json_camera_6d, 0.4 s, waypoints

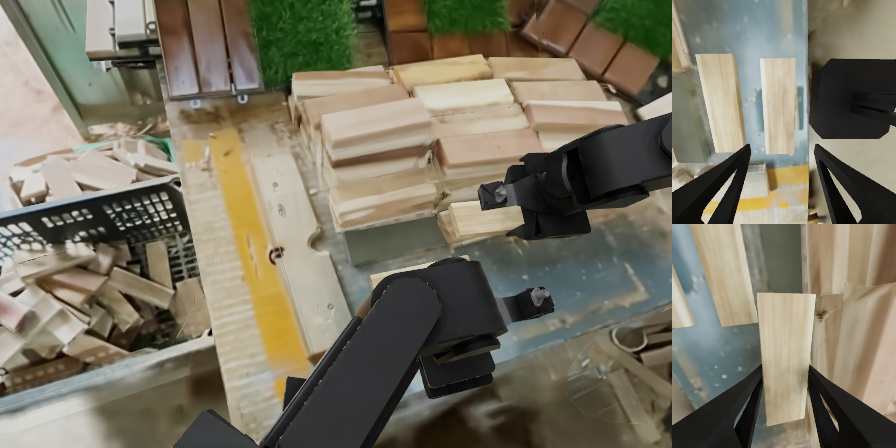R 237 -13 612, -26 27 93, -13 -96 24, 48. L 115 137 524, 8 41 91, 24 88 -41, 72. Camera 583, 12 -44 -89
{"right": {"position": [0.237, -0.013, 0.612], "rotation": [-0.956, 0.059, -0.288, -0.132, -0.962, 0.241], "gripper": 0.048}, "left": {"position": [0.115, 0.137, 0.524], "rotation": [0.968, -0.249, 0.026, 0.237, 0.879, -0.413], "gripper": 0.072}}

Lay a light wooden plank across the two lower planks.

{"right": {"position": [0.217, 0.005, 0.606], "rotation": [-0.969, -0.128, -0.213, 0.068, -0.961, 0.267], "gripper": 0.035}, "left": {"position": [0.053, 0.141, 0.498], "rotation": [0.967, -0.251, 0.035, 0.244, 0.881, -0.405], "gripper": 0.072}}
